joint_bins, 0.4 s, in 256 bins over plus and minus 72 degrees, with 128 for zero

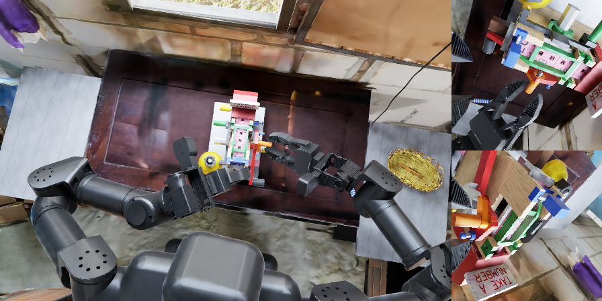R joints -33 -63 61 -100 0 -25 19, 421 -95 185, 32 87 -37, 70 5 72, 34. L joints -47 46 -73 -155 131 -34 76, 298 -24 284, 36 -54 -76, 35 -67 65, 37. Camera 148 -8 1376, 19 3 -98, 16 -99 0

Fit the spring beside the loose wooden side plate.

129 125 127 127 127 126 128 94 128 128 128 128 128 128 128 101
